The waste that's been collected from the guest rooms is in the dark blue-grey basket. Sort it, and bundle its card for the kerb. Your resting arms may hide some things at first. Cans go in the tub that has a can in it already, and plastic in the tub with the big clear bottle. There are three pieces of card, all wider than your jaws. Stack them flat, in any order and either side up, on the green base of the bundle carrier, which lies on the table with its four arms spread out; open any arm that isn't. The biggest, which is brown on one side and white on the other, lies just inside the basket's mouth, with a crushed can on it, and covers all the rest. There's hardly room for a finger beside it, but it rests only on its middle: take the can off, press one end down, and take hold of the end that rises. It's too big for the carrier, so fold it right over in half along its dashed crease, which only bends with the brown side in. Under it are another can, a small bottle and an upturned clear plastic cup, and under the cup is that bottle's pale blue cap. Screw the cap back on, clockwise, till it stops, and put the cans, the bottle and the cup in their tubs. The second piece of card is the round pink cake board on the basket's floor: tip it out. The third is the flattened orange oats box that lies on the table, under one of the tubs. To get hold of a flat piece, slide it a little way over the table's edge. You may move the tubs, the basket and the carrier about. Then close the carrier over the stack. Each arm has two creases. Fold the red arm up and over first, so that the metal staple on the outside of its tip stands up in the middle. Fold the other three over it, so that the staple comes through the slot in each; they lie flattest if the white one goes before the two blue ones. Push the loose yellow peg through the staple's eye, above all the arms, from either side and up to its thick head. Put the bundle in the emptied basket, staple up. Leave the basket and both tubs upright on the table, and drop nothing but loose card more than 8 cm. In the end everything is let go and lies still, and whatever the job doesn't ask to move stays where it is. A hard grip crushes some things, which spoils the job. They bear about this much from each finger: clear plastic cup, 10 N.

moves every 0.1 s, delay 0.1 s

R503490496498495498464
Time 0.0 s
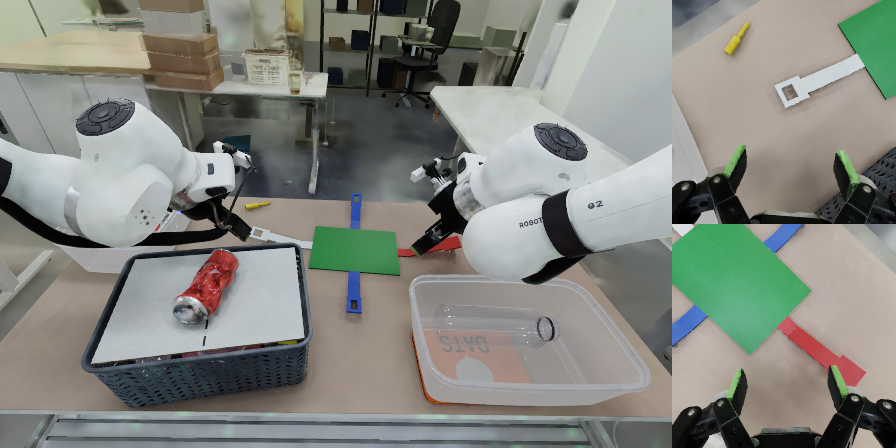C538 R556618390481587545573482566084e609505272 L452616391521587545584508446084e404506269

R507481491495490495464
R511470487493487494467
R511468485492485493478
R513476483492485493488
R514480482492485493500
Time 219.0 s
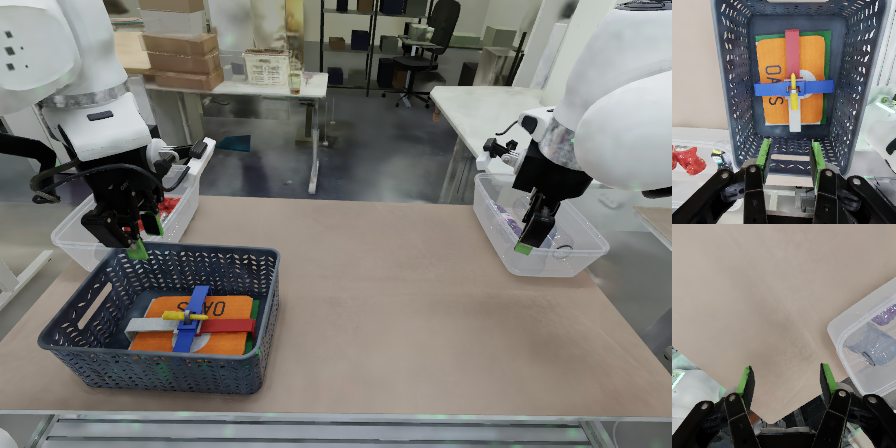C538 R589593364509598515549482586070e625513242 L438585342500600500497500400039e407522224

hold
hold
hold
hold
hold
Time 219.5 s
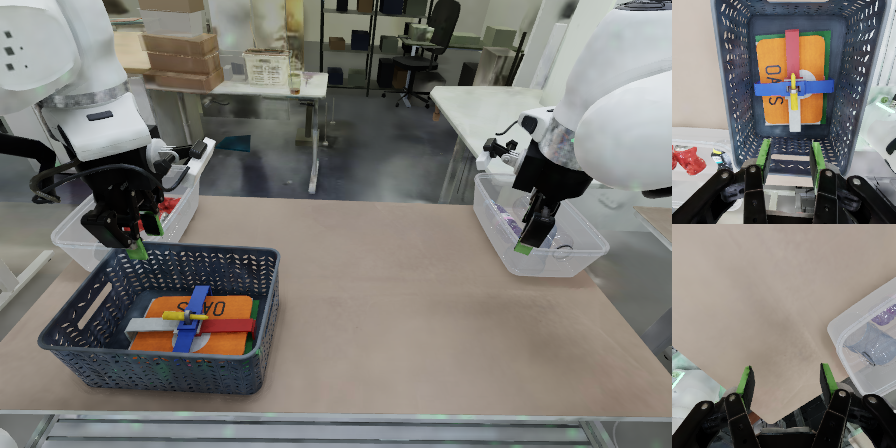C538 R589593364509598515549482586070e625513242 L438585342500600500497500400039e407522224

done
